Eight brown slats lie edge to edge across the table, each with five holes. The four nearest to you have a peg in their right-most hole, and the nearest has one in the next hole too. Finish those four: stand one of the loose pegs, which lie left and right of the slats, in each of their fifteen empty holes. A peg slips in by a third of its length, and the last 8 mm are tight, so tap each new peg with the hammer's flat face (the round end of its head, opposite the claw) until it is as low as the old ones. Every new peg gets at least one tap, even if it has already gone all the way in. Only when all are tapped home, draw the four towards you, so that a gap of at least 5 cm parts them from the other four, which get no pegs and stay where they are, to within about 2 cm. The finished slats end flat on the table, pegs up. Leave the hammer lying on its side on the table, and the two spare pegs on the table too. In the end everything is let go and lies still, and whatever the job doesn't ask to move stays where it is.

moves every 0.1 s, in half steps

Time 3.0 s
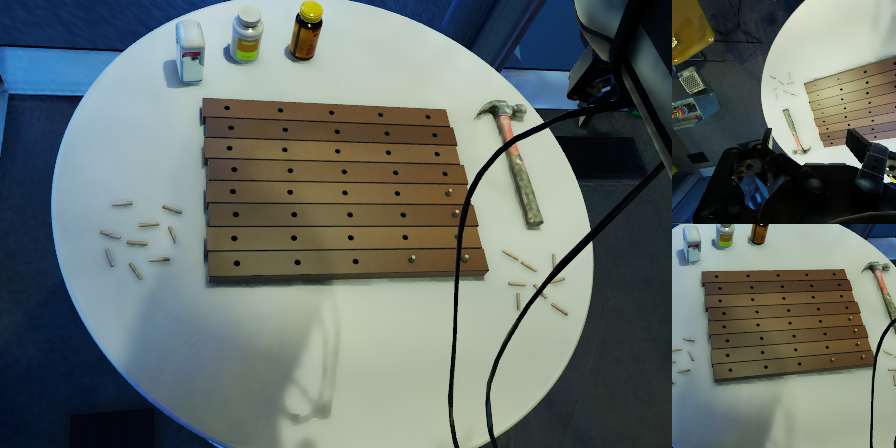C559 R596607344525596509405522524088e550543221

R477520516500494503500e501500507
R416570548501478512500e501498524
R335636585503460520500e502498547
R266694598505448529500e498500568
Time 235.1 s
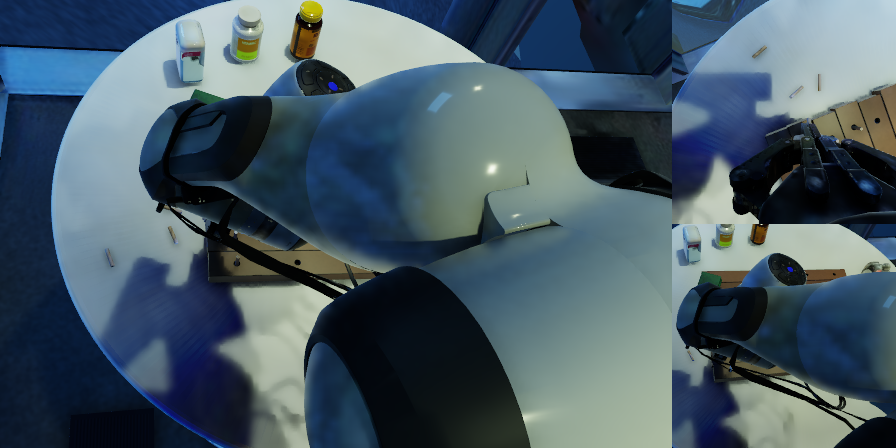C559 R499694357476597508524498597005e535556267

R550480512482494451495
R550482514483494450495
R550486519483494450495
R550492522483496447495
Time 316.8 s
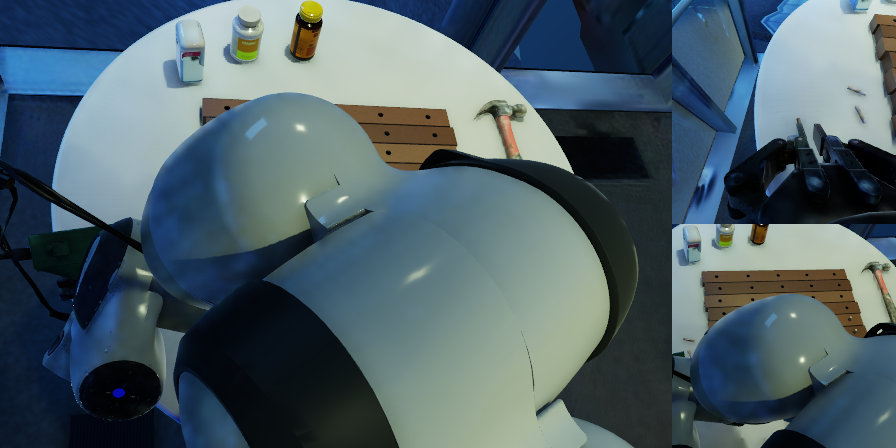C559 R466708345480570569596501527017e523563273

R492536516
R494532515
R496530514
R496526514
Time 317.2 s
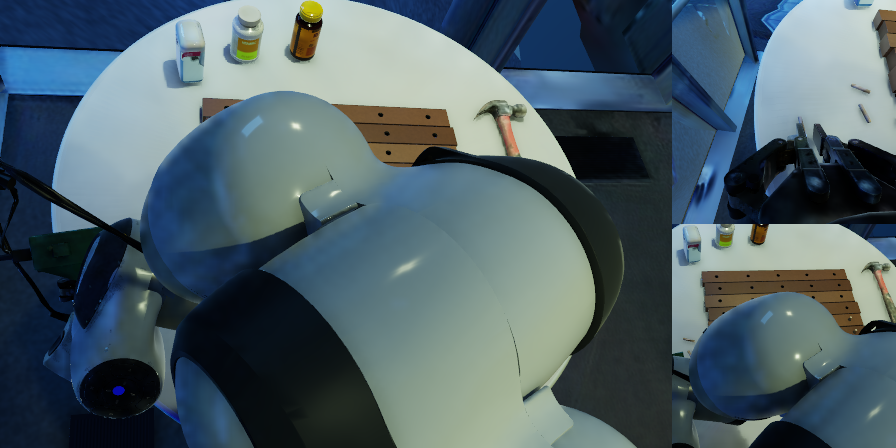C559 R465710345480570568596501527017e523565274

R494526512
R494524512
R496524514
R496524514
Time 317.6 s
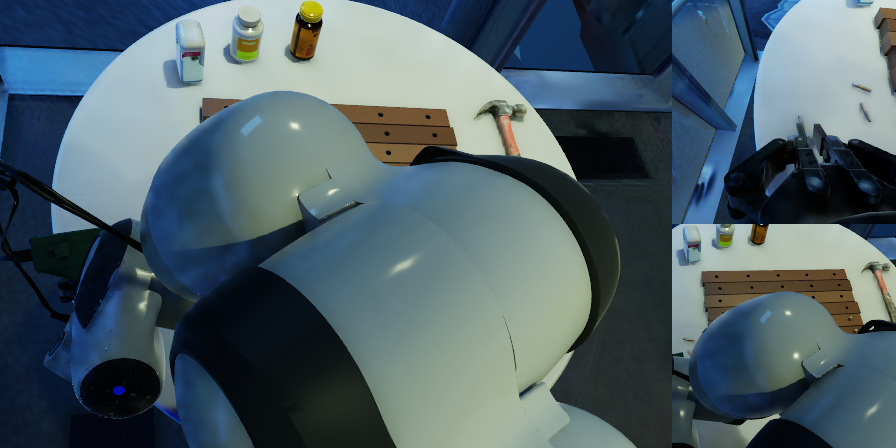C559 R465710345480571568596501528017e523565275

R496524514
R496522514
R496522514
R496520514
R496520514
R496518511
R496514508
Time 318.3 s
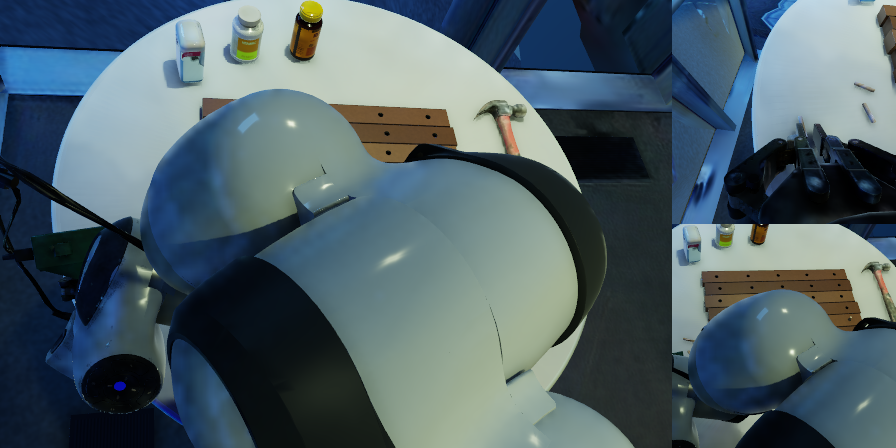C559 R465712346480571568596500528017e522567276

R495508504
R496502501
hold
hold
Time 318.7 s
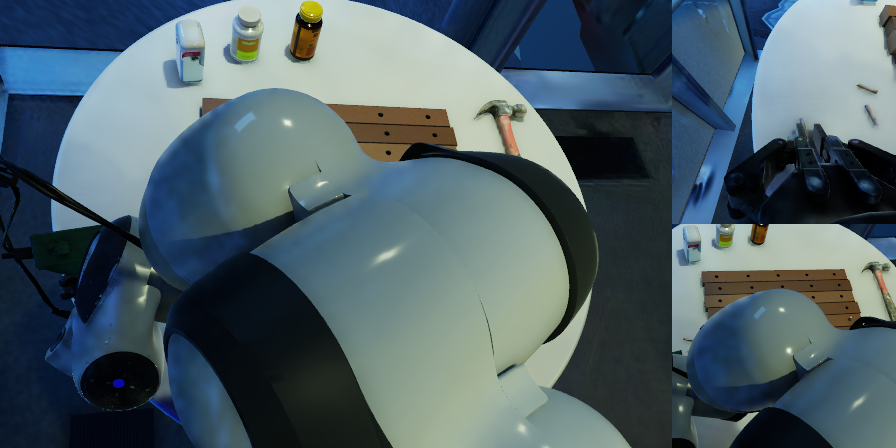C559 R465713347480571568596500528017e522567277

hold
R500502497
R500502497
R500502497
R500502497
R500502497
R500502497
R500502497500500500482
R500502497500500500482
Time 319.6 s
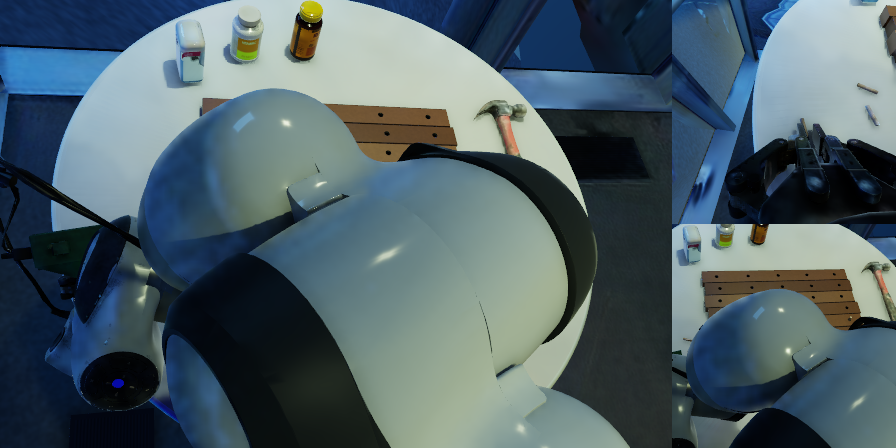C559 R464713347480571568596500528011e522567277

R502502496500500500484
R504502499500500500494
R506502498500500500495
R506502498500502500495
R506480498498502501495
R506458498
R509430498494508499495
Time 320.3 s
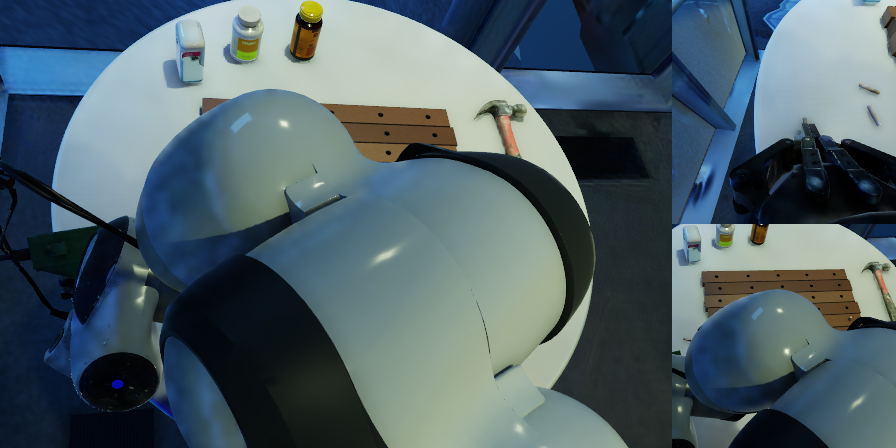C559 R464713347480571568596500528004e522567276

R509400498492512499495
R514386499486522498496
R519386495482528496496
R533406490478534497496
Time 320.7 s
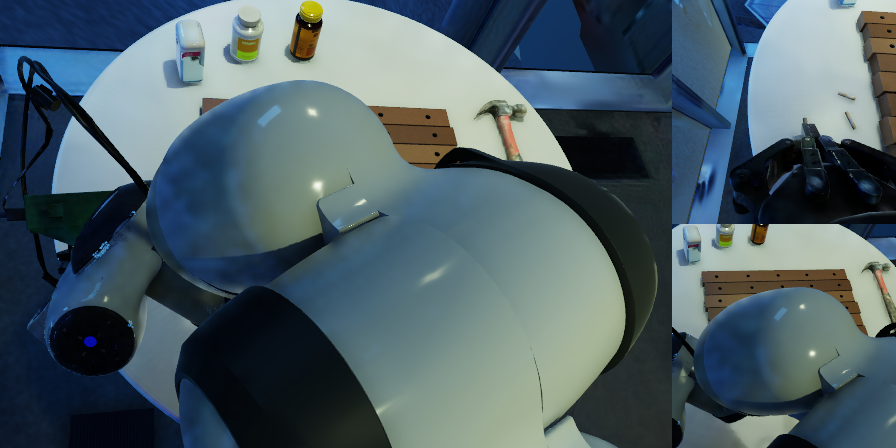C559 R467702349490577564599500516004e524561271

R542428485473536498496
R550448483470538501496
R554462485468538502496
R556466487468536505496
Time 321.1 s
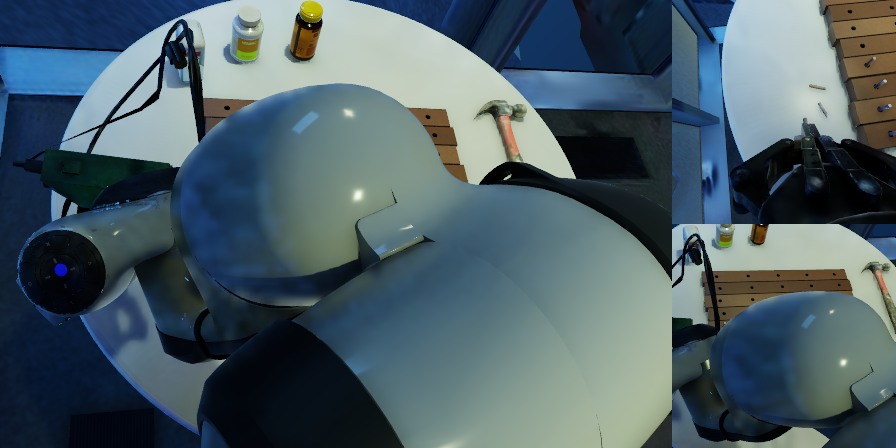C559 R474698348504586551600499494004e527557266

R557468488469536506496
R557468491469536509496
R557468491469536509496
R558468490469536509496
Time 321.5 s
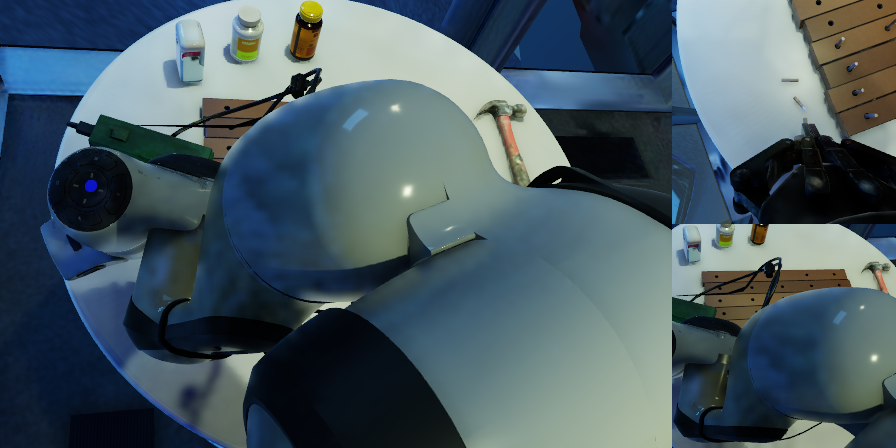C559 R483697349510593534596500474004e531556266

R558468490469534512496
R558468490467534513496
R559468491468532515496
R558468493468532518496
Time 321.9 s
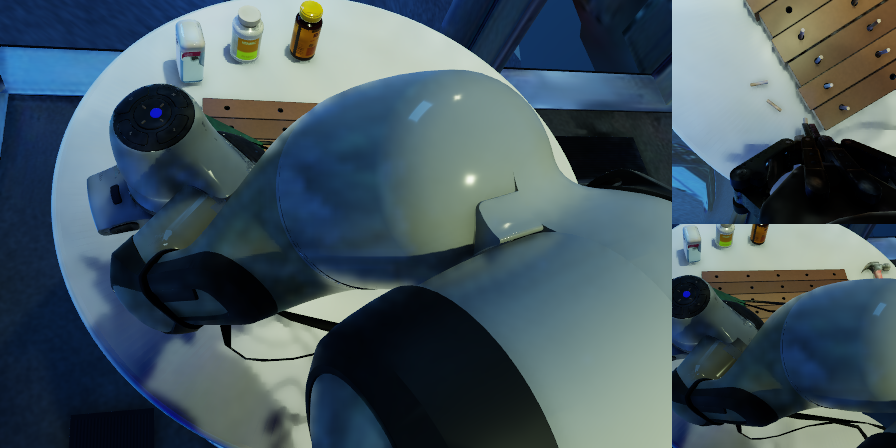C559 R493696348508599515589500455004e537555267

R554466498466530519496
R551466500466530522496
R551468503467528523496
R549470504468526528496
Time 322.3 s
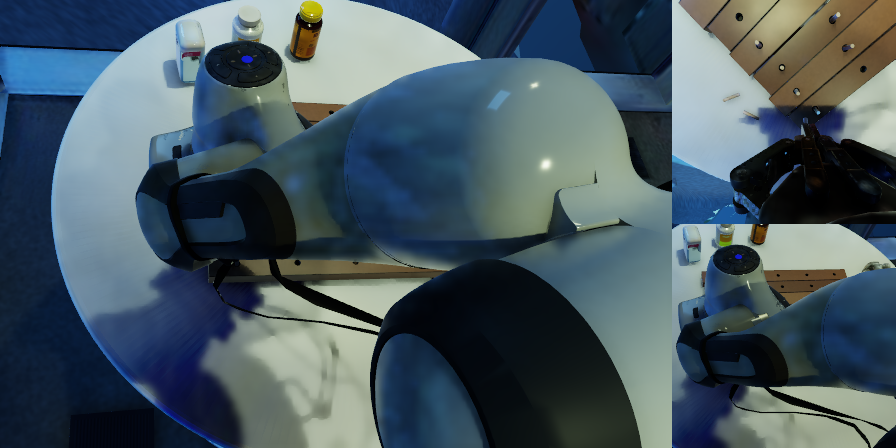C559 R504695348500600497580499440004e543555268

R547476504468526530496
R545478508468524533496
R543482509467522536496
R540482512467518539496
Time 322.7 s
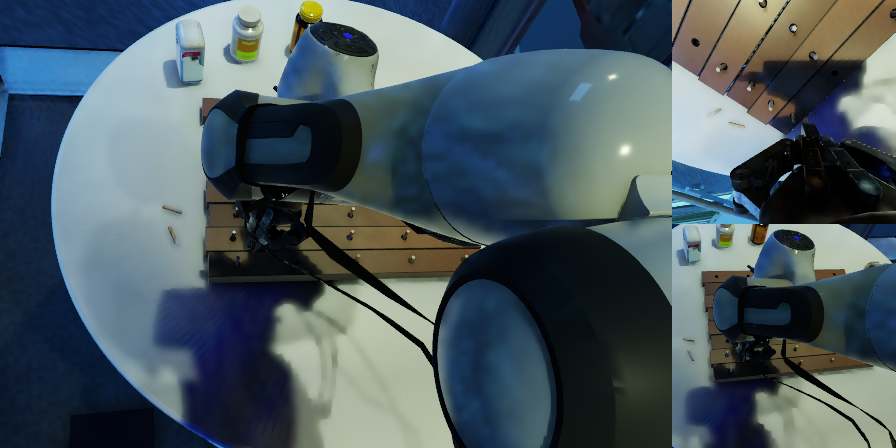C559 R515694348485597481571498430004e550556270

R540482515468516540496
R535484516469514542496
R532486518472512542496
R525492519475510540496
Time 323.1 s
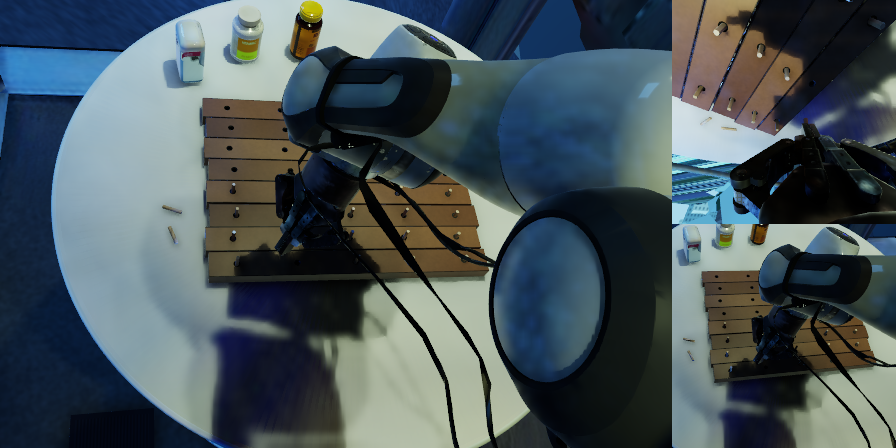C559 R524694348467589468565497424004e559561276

R520496520479508537496
R515500519482504535496
R510504520484502531496
R509506521487502528496
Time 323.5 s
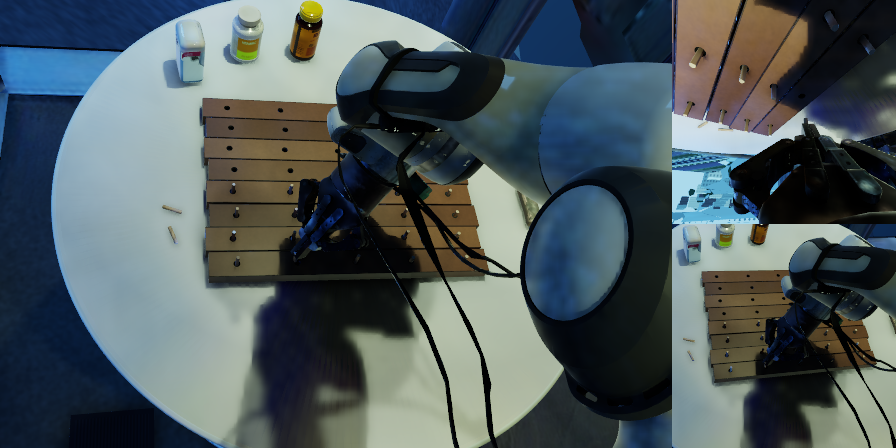C559 R529698348455580460563496422004e567568282

R506504521490502526496
R500496520495500522496
R499492518496500518496
R498488517498500517496
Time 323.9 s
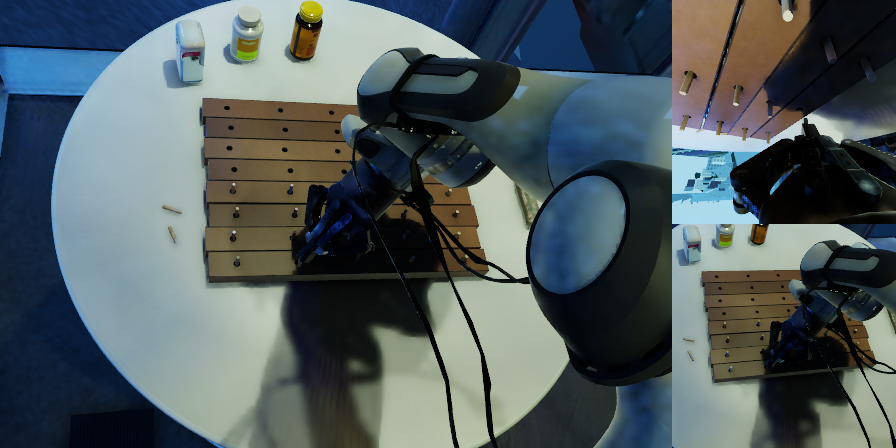C559 R532702348450575456562496422004e571574286

R497488515498500514496
R497484515500500513496
R494486515500500513496
R494488515501500512496
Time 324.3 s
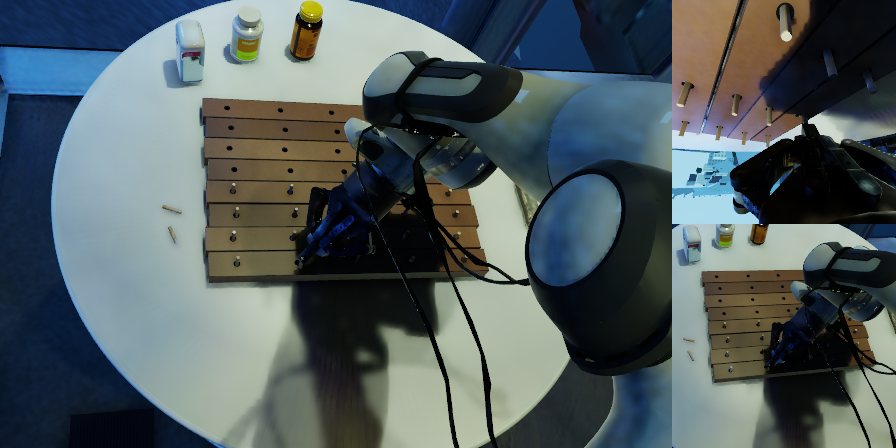C559 R532704349448573455562496422004e573576288

R493486513503500510496
R493484513502500509496
R493482513502500509496
R493482513503500508496
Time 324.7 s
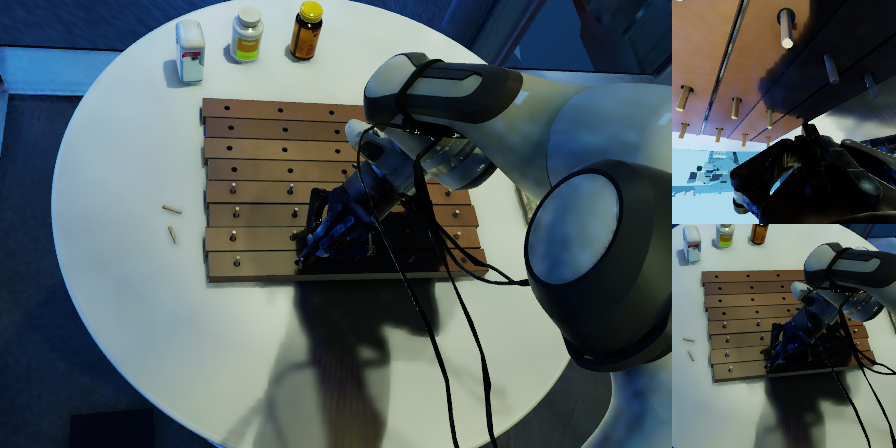C559 R532704349447572455562496422004e573577288

R493482513503500508496
R493482513503500508496
R493482513503500508496
R493482511503500508496
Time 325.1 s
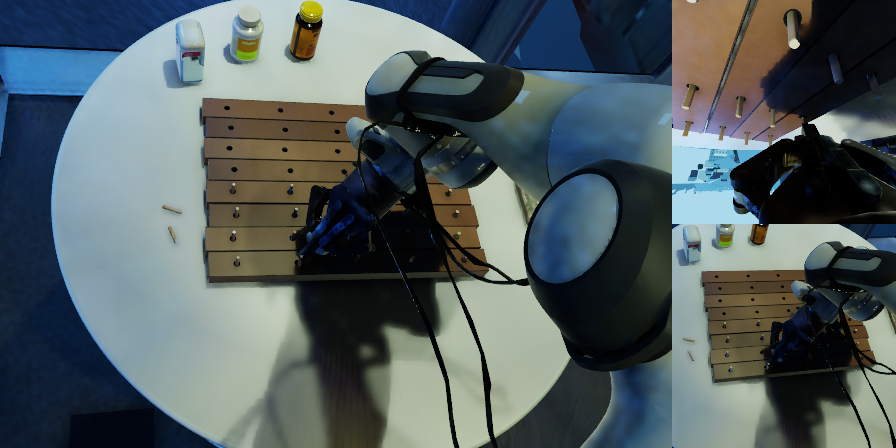C559 R532704350446572456562498422004e573577288

R495484507
R498488501
R499492498
R500494497
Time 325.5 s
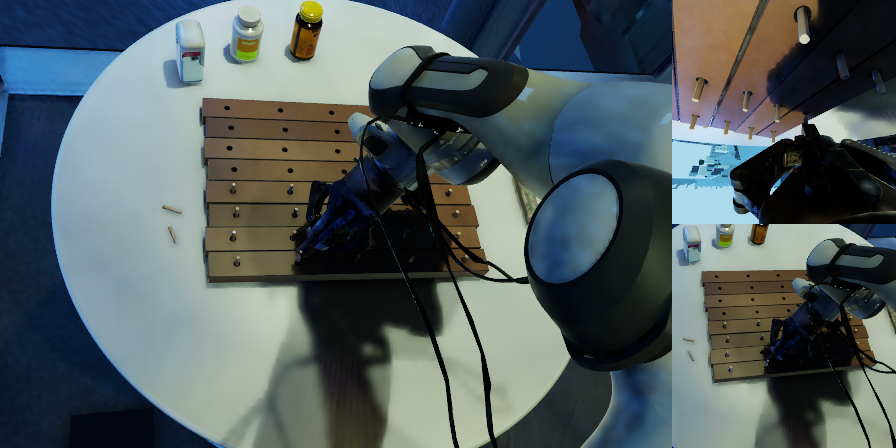C559 R531702351445571456562500422004e573577288

R500496497
R500496497
R500496497
R500496497
R500498497
R499498498
R499498498
R499498498
R499498496
R499498496
R499500496
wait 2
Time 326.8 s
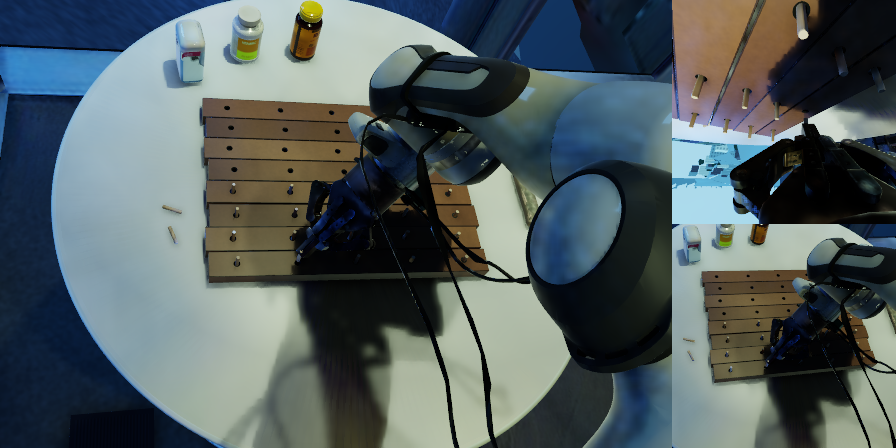C559 R531702350445571456562500422004e573577288

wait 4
R500502503
R500506503
R498508501
R498510501
R500512503
R500512503
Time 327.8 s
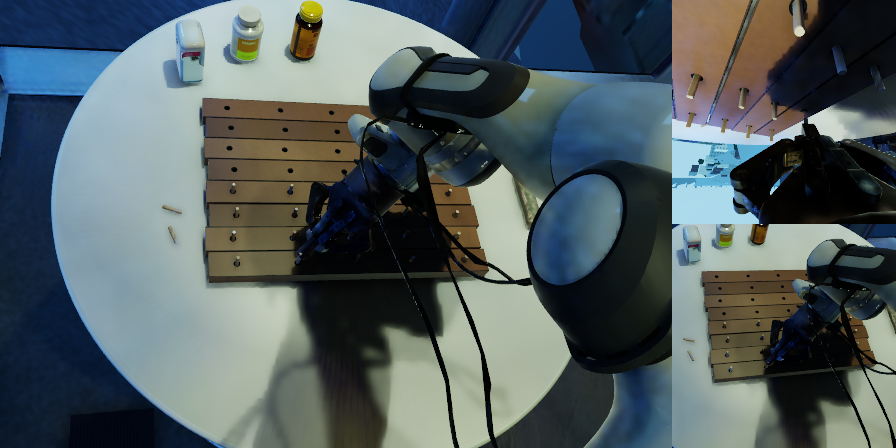C559 R531702350445570455562500422004e573577288

R501514504
R499514506
R501516507
R501516507
R501516507
R501516507
R501516507
R501516507
R501514507
R501510504
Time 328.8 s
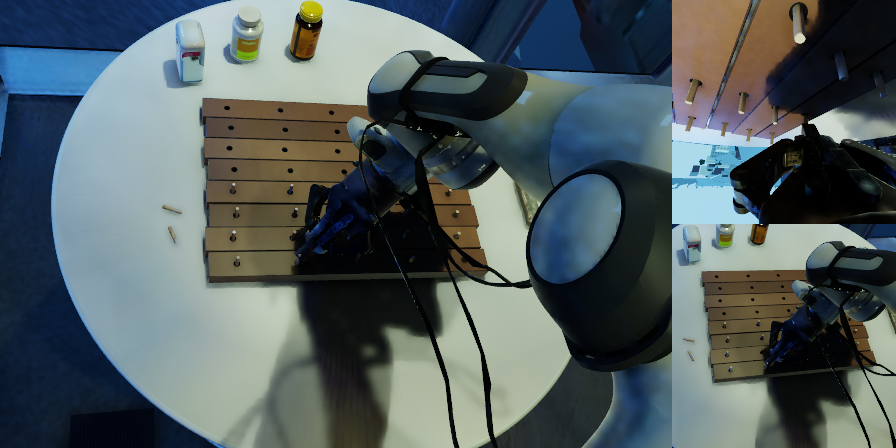C559 R531703350444571456562500421004e573577288

R501506504
R501502504
R502500503
R502498503
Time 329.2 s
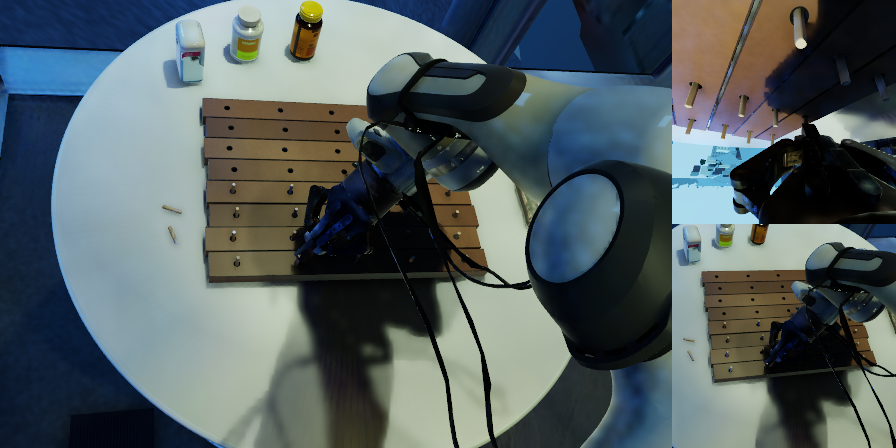C559 R531704350444571456562500421004e574578288

hold
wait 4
R502502499
hold
R502504499
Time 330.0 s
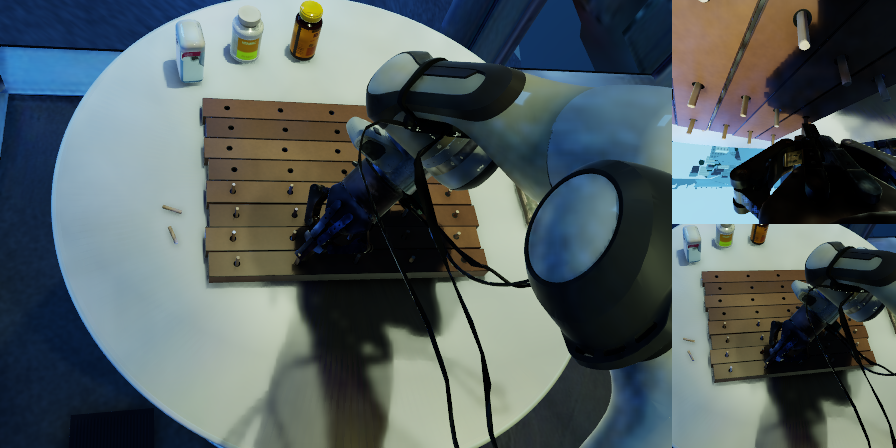C559 R531704350445571456562500422004e573578289

R502504499
R502504499
R502504499
R502506499
R502508499
R500510500
R499510498
R499510498
R498508497
R498506497
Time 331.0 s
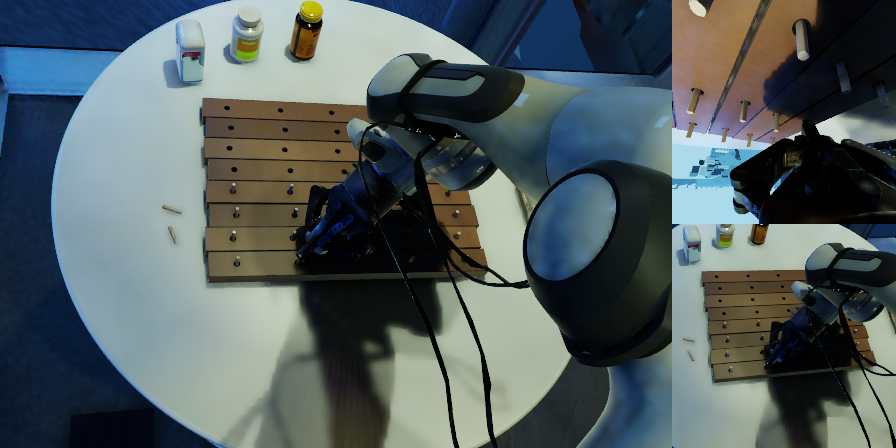C559 R532705351445571456562500421004e574579289

R498504497
R498504497
R498502497
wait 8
R499504498
R499506498
R499506498500500500514
R499504498500500500513
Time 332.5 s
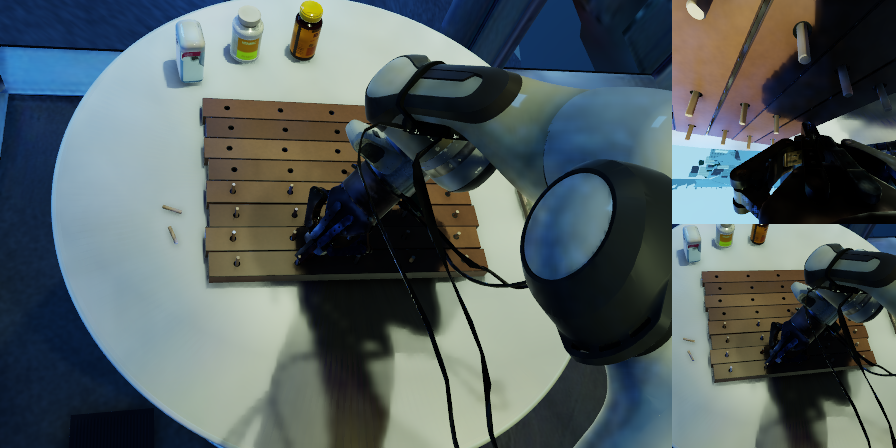C559 R531706350445571456562500422009e574579290

R499502498500500500513
R502498503
R506474508
R509450508
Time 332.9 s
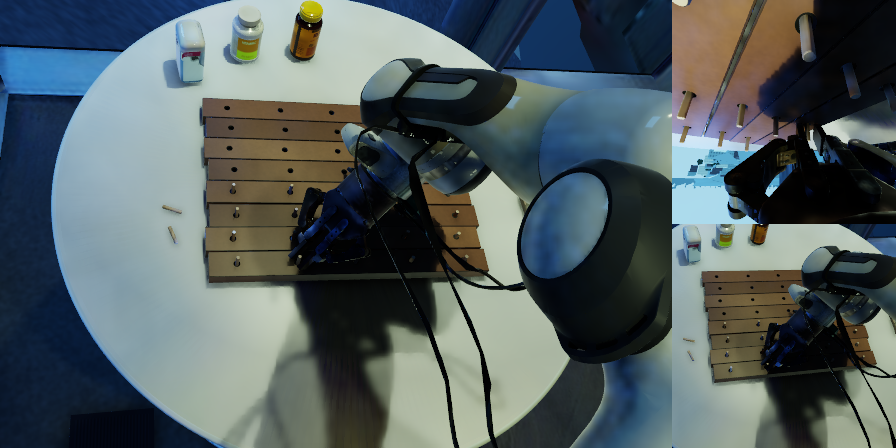C559 R530707350445570455563499422017e573579289

R508410507502500499531
R505374503500500500531
R503356498498502501528
R501354494497504502519
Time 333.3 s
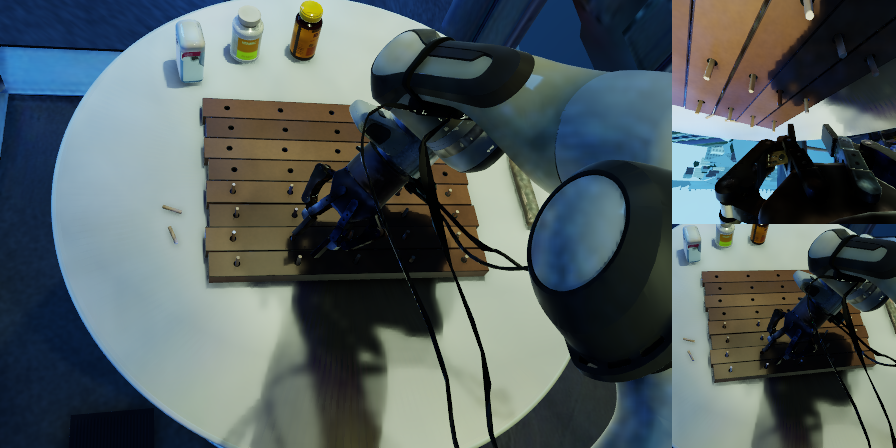C559 R532694352446572456564501423043e572574286

R498382491496506501510
R496412488494506502500
R493444485494506502500
R492464483492506503500
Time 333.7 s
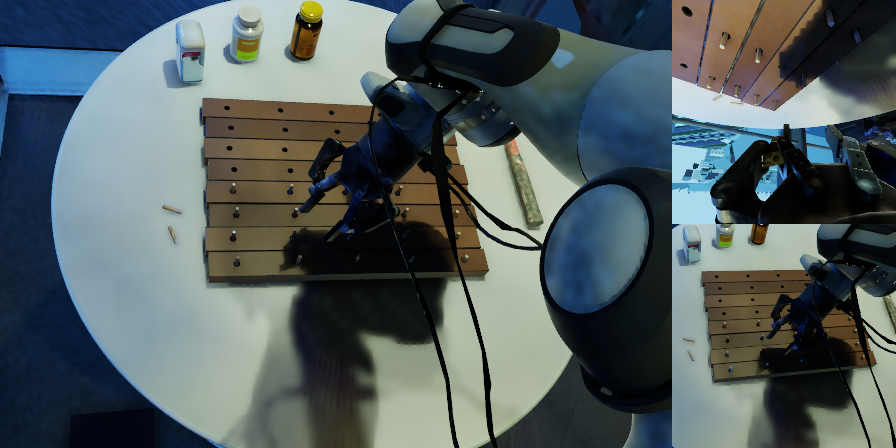C559 R532684352447573457564501423048e570568281

R492474483492506503500
R492474486494506505500
R493474488494506505500
R493472491494506505500
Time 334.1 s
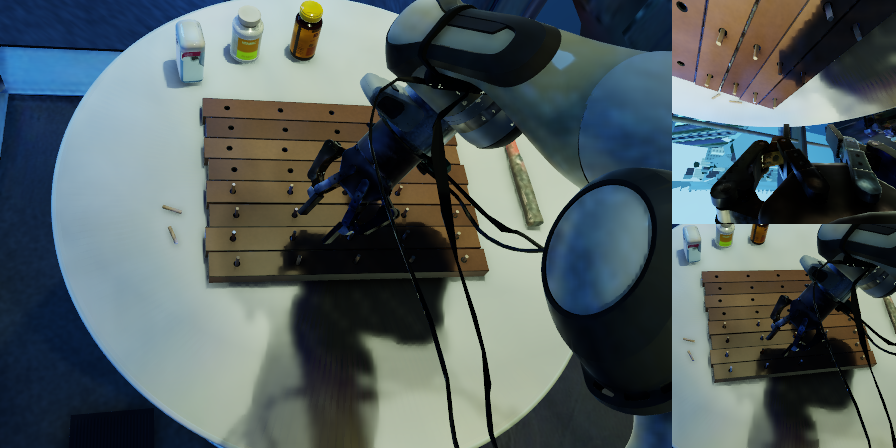C559 R532683351446572456564501423048e570568281

R495476491494504502500
R498482494
R498490497
R499496498
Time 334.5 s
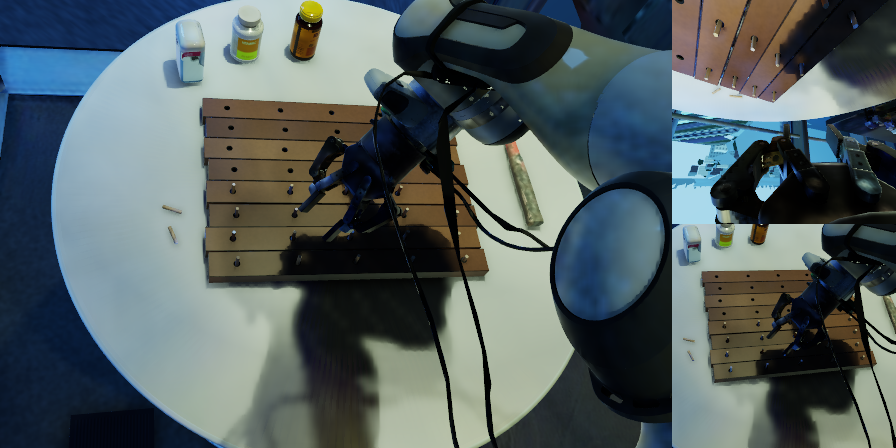C559 R531681351445571455562499422048e571567280

hold
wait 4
R501504514503506500500e501502502
R508512549504524499500e505510509
R523522604505550496500e508522519
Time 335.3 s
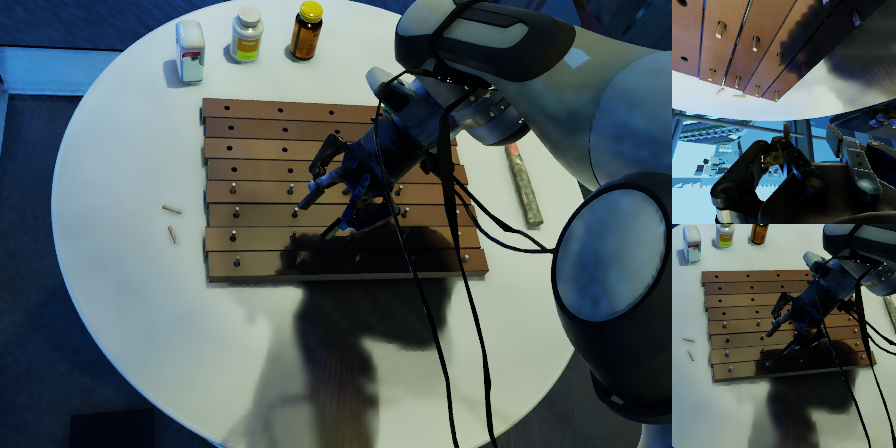C559 R531680353442570459557499418048e571567280

R552536666507580492500e512536531
R591548719505606491500e516554546
R634560754504626492500e516572559
R607554691501592494500e511564553
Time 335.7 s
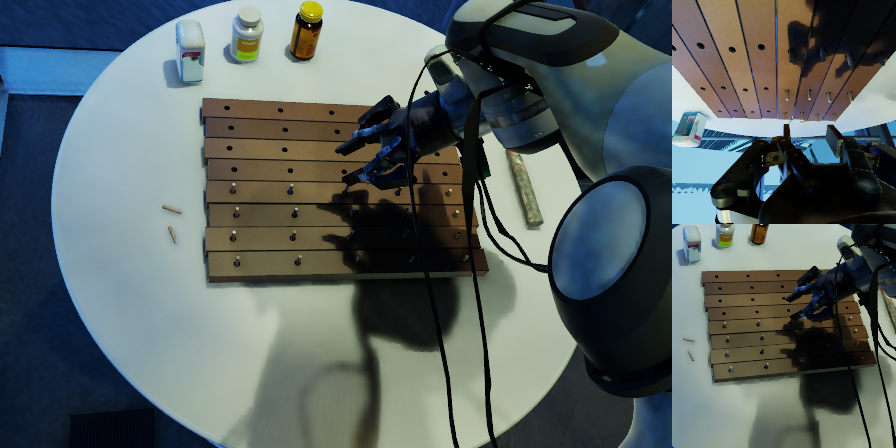C559 R545683381432573496508501400048e573571283

R642560693498602494500e509572557
R685558705496620495500e504580560
R649548663498594494500e500566551
R690546653498602497500e500574551
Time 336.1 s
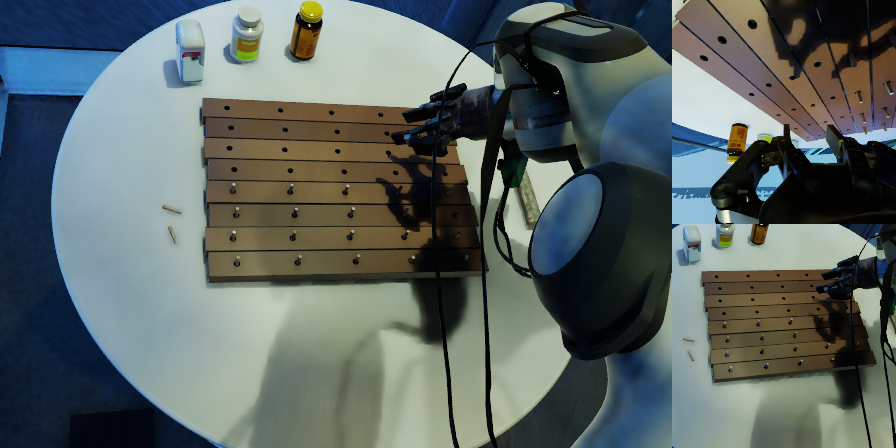C559 R569688405440574531454500411048e575579288

R725540646499616498500e498580552
R678534612499590496500e495566545
R694530597500590497500e495572545
R701522583503594498500e492574545
